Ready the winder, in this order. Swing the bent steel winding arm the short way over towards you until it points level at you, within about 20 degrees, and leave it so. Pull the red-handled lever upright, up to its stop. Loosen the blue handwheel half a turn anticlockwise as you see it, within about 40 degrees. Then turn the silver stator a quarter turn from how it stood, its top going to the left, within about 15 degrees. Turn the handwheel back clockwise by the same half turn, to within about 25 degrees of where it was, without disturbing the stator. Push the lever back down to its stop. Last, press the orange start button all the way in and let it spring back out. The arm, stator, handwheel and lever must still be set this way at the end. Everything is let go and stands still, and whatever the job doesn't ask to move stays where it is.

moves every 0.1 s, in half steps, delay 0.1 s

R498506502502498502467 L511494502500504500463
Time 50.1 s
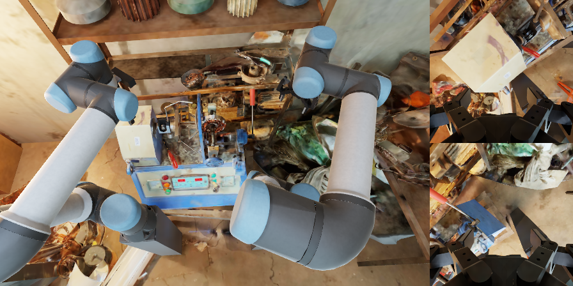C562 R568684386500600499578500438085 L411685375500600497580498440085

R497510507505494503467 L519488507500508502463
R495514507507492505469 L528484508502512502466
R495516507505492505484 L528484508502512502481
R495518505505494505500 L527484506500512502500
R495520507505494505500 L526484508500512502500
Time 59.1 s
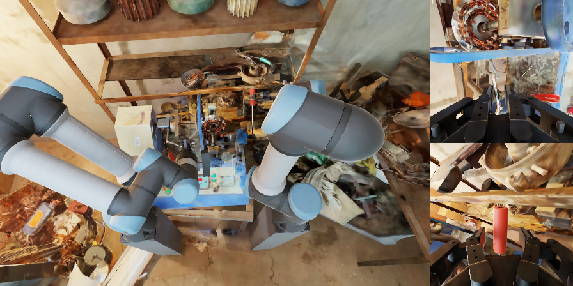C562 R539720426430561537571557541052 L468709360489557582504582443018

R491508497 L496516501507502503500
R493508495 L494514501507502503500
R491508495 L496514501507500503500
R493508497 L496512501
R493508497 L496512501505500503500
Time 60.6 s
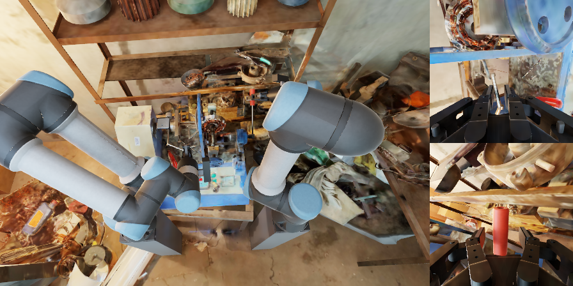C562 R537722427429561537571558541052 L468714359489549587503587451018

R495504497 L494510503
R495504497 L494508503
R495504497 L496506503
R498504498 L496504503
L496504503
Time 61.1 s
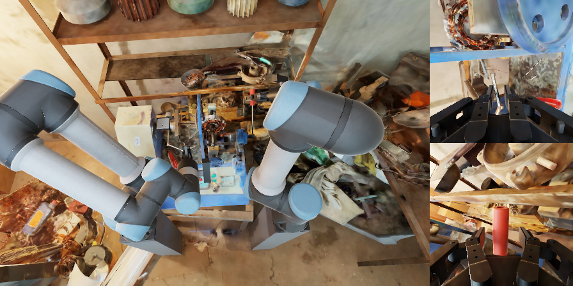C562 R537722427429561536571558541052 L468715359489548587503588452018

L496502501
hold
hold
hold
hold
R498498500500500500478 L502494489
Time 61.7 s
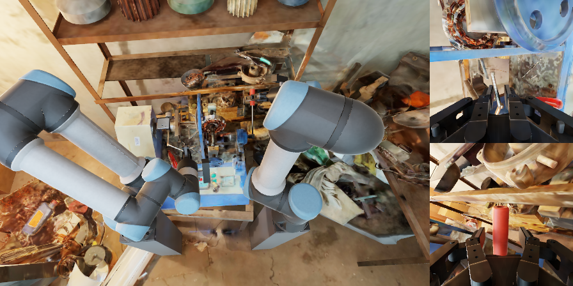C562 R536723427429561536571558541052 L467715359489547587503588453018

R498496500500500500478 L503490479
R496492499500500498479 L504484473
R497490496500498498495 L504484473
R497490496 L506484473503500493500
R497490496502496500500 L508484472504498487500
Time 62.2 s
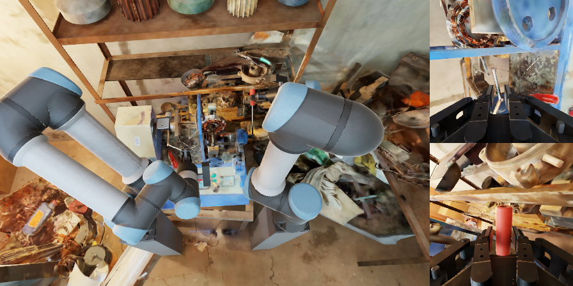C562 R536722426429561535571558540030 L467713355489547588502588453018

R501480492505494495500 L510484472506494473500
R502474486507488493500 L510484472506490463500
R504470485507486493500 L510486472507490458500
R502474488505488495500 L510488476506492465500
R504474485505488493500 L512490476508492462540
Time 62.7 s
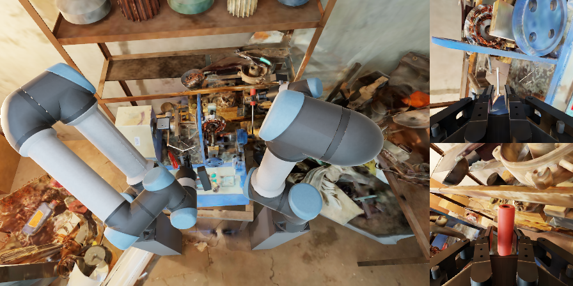C562 R535719423429562532569555547030 L469710350494544590525588459018

R503472481507486493500 L514490473507492458540
R505470479507484493500 L516490473509490456540
R505472479507484493500 L516492475509490456540
R507472479509484492500 L518494477509490456540
R506474477509482492500 L520494474509490456528
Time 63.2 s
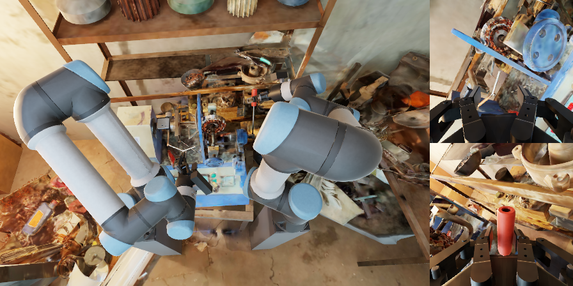C562 R536714418428565526566550557030 L472709344501538592555577467063

R504474477509482492500 L520496476509490458516
R504474477509482492500 L521498478509490458500
R506476475509482492500 L521500480509490456500
R506476475511482494500 L523500480509490456500
R508478474511480494500 L525502482509490456500
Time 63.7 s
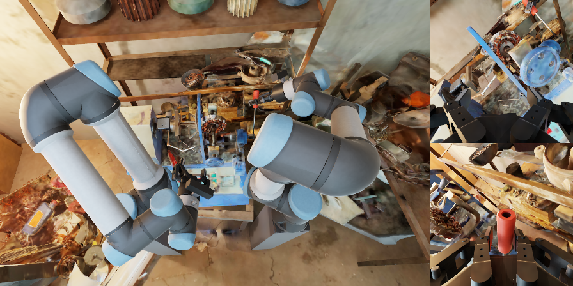C562 R536709412429567520559543568030 L476708340505530595580556478085

R508478474511480494500 L527502481509490456500
R508480472511478492500 L528502483509490456500
R508480472513478492500 L528502483509490456500
R508482472515476493500 L530504487509490456500
R508482472515476493500 L531506489509490456500
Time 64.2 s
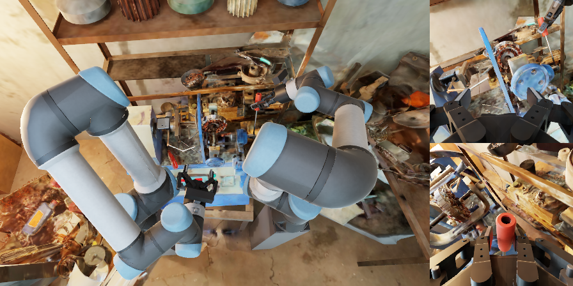C562 R537706406429569514548534581030 L482709337507521598596526488085

R509484470515476493500 L531508491509488456500
R509484470515476493500 L531508491509488456500
R509486470517474495500 L531508493509490456500
R510488472517472495500 L532508495509492458500
R509490482513482496500 L522506496506494473500
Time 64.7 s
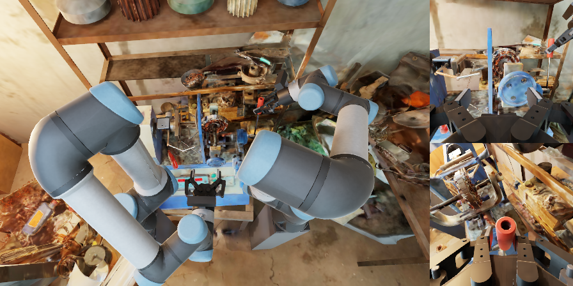C562 R539704398429570508532522592030 L488711335504511599600493497085

R508492485512484496500 L522504498504494475500
R507492483512484496500 L520504499504494475500
R507494479514480498500 L522506500505494471500
R509492480512482498500 L520506501504494475500
R508494485512482498500 L520506501504494477500
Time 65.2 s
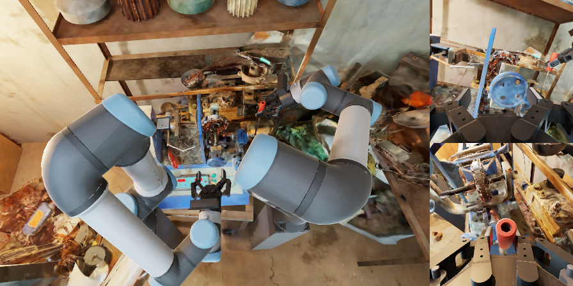C562 R540703394430571504518513597030 L492712335501506600596472501085

R507494483512482496500 L520504501504494477500
R506496487512486496500 L516504499505496481500
R506494487510488496500 L514502502503496483500
R506496489508488499500 L512504502504496485500
R506496487508488499500 L512502502502496486500
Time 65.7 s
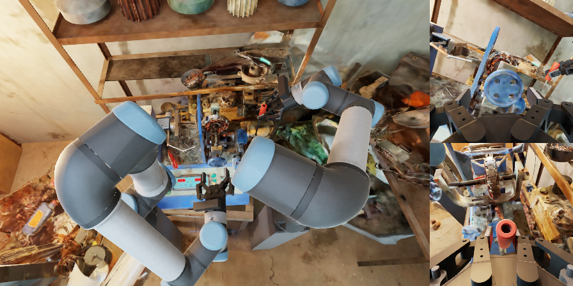C562 R541703391431572501507505600030 L496714336498503600591458503085

R506498489508488499500 L512502500502498488500
R507498491508490499500 L512502500502498488500
R505498491506490499500 L510502500502496489500
R505496493504494499500 L508502501501498492500
R503498493504494499500 L506500501501498496500
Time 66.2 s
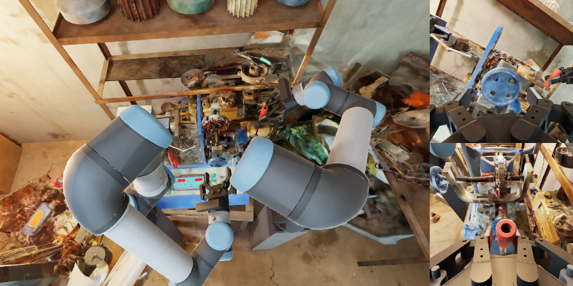C562 R541703388431572499498500600030 L497714336496501600586449504085

R503498495504496499500 L506500501501500496500
R503498493504494499500 L504500499
R505498493504494497500 L504500499501498496500
R505498493504494497500 L504502499
R505498493504494499500 L506502499501498496500
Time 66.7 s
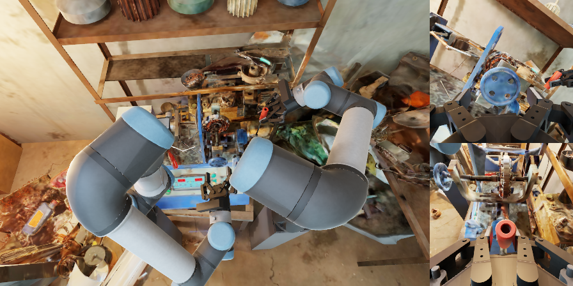C562 R542703387431572498494497600030 L498714337495500600585447504085

R503496493504494499500 L504502499
R503496493506494499500 L504500501501500494500
R503498495506494499500 L504500501
R503498495504494499500 L504500501
R503498493504494499500 L504502499499498496500
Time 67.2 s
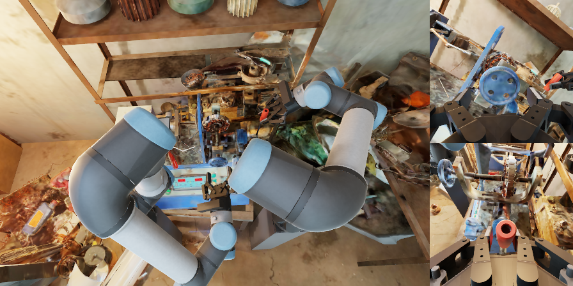C562 R542703386431572497489494599030 L499715337495500600583445504085

R505498493504494499500 L504502501
R503498495 L504500499
R504498497
hold
hold
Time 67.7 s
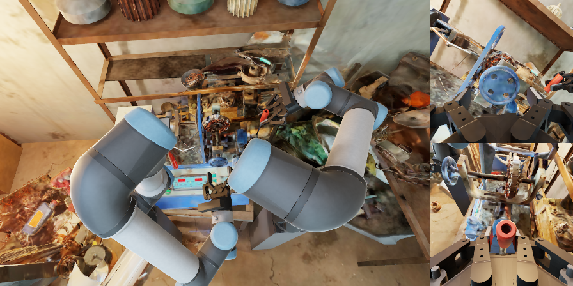C562 R543703385431572496486492599030 L499715337495500600582443505085

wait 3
R501498504500500498522 L499500506501500504500
R499498506500500498522 L500500510501500508500
R495488505499502494521 L500500512501500518500
R492480499499502492508 L500500510500500524500
R488472498500502488500 L499500508499500529500
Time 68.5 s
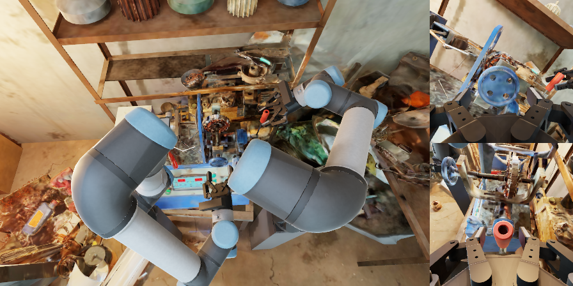C562 R542702386432573496486492599052 L500715338494500600584447505085

R483474497500502488500 L497500509498500527500
R480474499500504488500 L497500509498500527500
R479476497498504488500 L498500511498500527500
R476478500500504486500 L500500510499500529500
R474482500500502486500 L498500511499500529500
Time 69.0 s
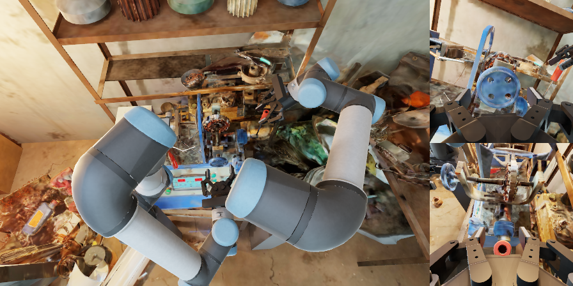C562 R538696385440580497489495599052 L500715340494500600595468505085

R472484503500502486500 L497500509498500527500
R470488505500502486500 L497500509498500527500
R469492507499504484500 L497500509498500527500
R469496509500504486500 L498500511499500529500
R471502511500504486500 L498500511499500529500
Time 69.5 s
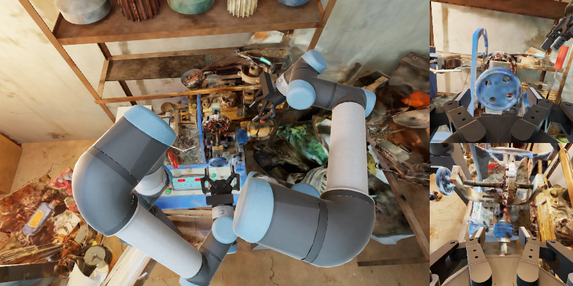C562 R532693385450586498490497599052 L499715341494500600599489506085

R471508511500504486500 L498500511499500529500
R471510511497504484500 L497500509498500527500
R473514510497504484500 L497498509498500527500
R476516512498502486500 L497498509498500527500
R478520512500502488500 L497500509498502525500
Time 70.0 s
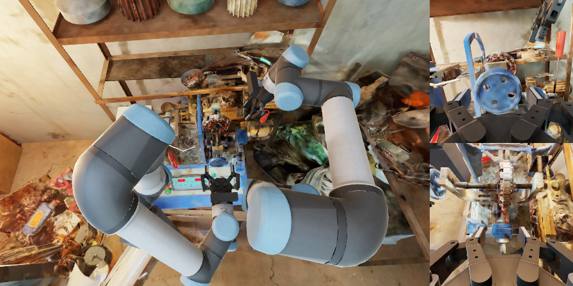C562 R526695387460592498493499600052 L499714343494500600599511506085

R483514507499502492500 L497500507499502518500
R487516504 L497500507499500516500
R488516502500500498500 L499498506499500516500
R486520502 L499500506499500516500
R490516502 L499500504498500512500
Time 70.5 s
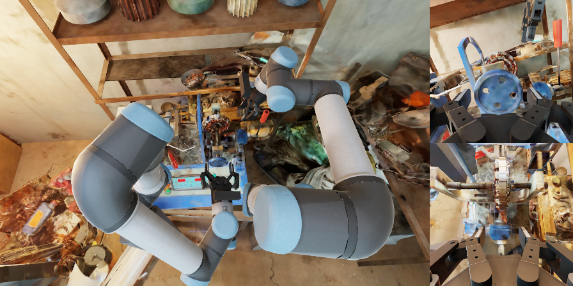C562 R523698389465594498494500600052 L499714344494500600597525506085

R492518499498500498460 L497500505500500510500
R494518499498500498460 L499500504500500512500
R491518497498500500460 L499500504500500512500
R494518499500500500465 L499500504498500512500
R493516497500500500481 L499500504498500511500
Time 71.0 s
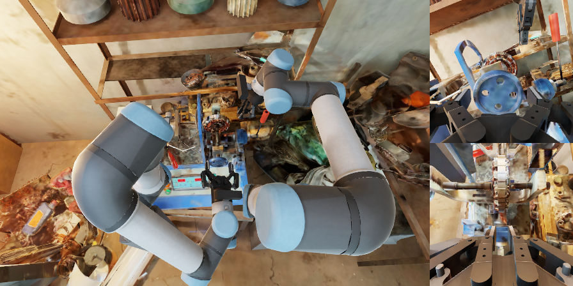C562 R521701389466594498494500600015 L499714345494500600593535506085

R493516497498500500489 L499500504500500510500
R493514497 L499500504499500508500
R494514499 L499500504499500508500
R496512499
R495512497 L498500502501500504500
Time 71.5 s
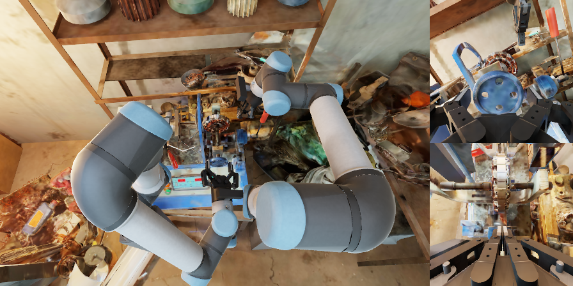C562 R521703389466594498494500600001 L499714346494500600591542506085

R495510497 L498500502501502504500
R495512497 L498500502499502506500
R496510499 L500500502499500506500
R496512499
R494510499 L500500502501500504500
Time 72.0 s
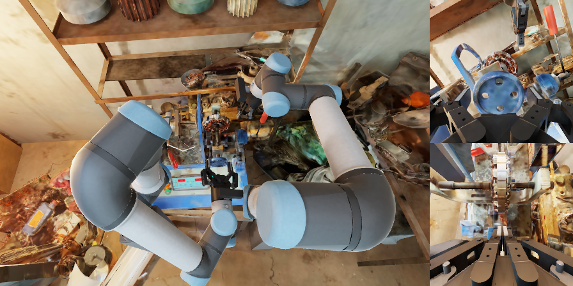C562 R520705389466594498494500600001 L499714346494500600589545505085

R493510497 L498500502499500506500
R493510497 L498500502499500506500
R495510497 L498500500499500506500
R495510497 L500500500
R495510497 L500500502501500504500
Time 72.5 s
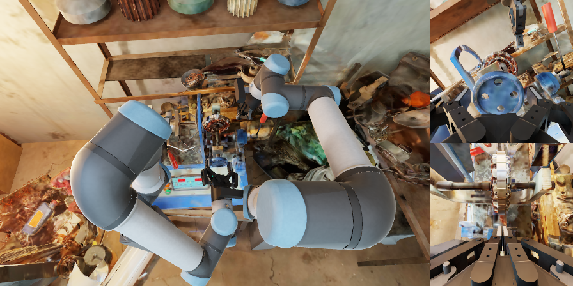C562 R520706389466594498494500600001 L499714346494500600587548505085

R495512497 L500498502501500504500
R496510499
R496508499
R498504498
R498504498
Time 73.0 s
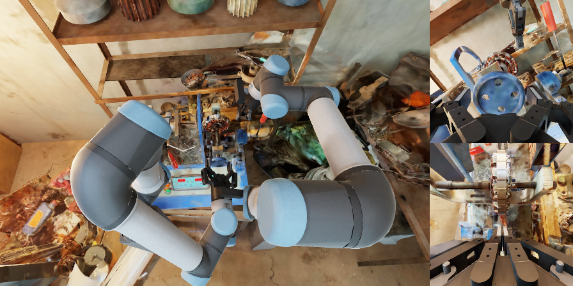C562 R519707389466594498494500600001 L499714346494500600587550505085

R498504498
R498502498
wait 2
R496512499 L500502500
R492524499
R488532498 L500502500500500500488
R488530498 L500500500500500500488
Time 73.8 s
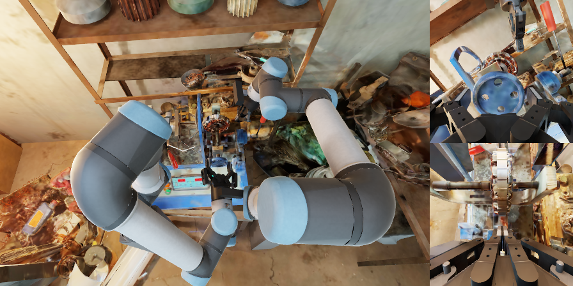C562 R518710389465594498494500600001 L499714346494500600586550505084

R488530498 L500500500500500500490
R490530500 L500502500
R494520499
R494518499
R492518499
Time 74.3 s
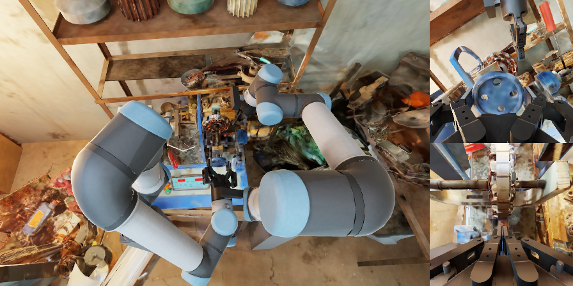C562 R516715389465594498494500600001 L499714346494500600586550505073

R492522499
R494520499 L500500500501500471500
R494518499 L500500500501500447500
R494516499 L500500500503500433500
R494514501 L500500500503500443500
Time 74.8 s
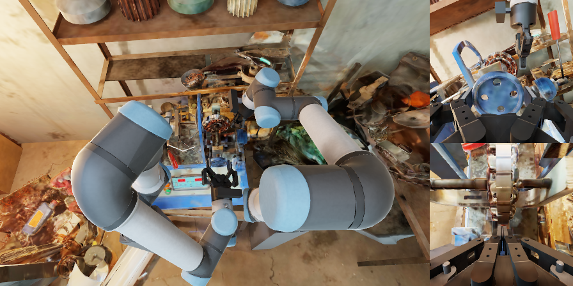C562 R515720389465594498494500600001 L499714346494500600595532505073

R496514501 L500500500504500449500
R496514499 L500500500502500453500
R496512499 L500500500503500455500
R496510499 L500500500501500459500
R496510501 L500500500502500461500
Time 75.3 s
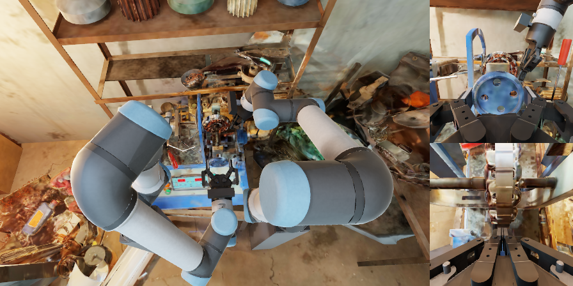C562 R514722388465594498494500600001 L499714346494500600600493506073

R496510499 L500500500502500465500
R498508500 L500500500502500473500
R498506500 L500500500500500478500
R498506500 L500500500501500480500
R498506498 L500500500502500477500
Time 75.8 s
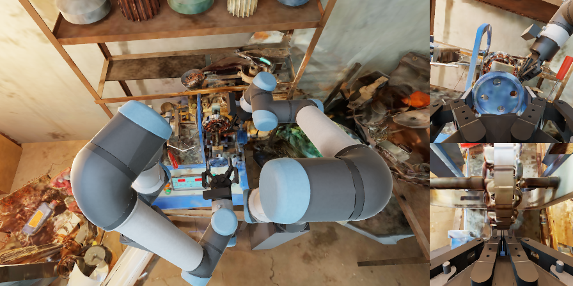C562 R513724389465594498494500600001 L499715346494500600595471506073

R498506498 L500500500502500477500
R498506500 L500500500500500478500
R498506500 L500500500500500478500
R498506500 L500500500500500478500
R498506500 L500500500500500478500
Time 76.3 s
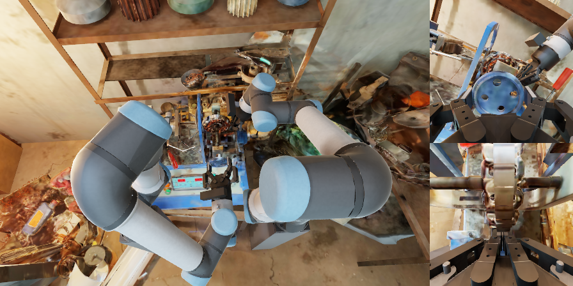C562 R513725388465594498494500600001 L499715346494500600589455505073

R498506500 L500500500501500480500
R498506498 L500500500500500478500
R498508498 L500500500502500477500
R498506500 L500500500501500482500
R498504500 L498500500503500445500
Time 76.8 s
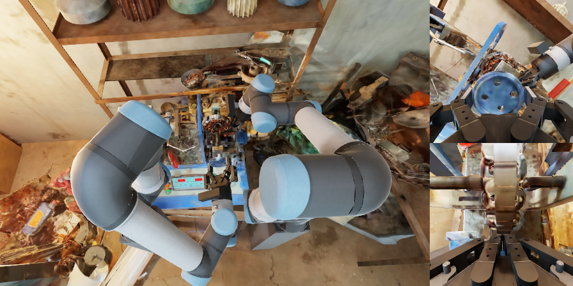C562 R512726388465594498494500600001 L499715346494500600580440505073

L500500500505500406500
L500500500508500373500
L500500500508500375500
L498500500508500375500
L498500500508500375500
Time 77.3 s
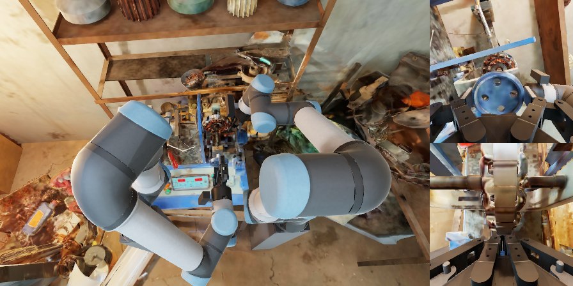C562 R512727388465594498494500600001 L499715346494500600515401501073

L498500500508500375500
L500500500508500375500
L500500500508500375500
L500502500508500375500
L500502500505500422500
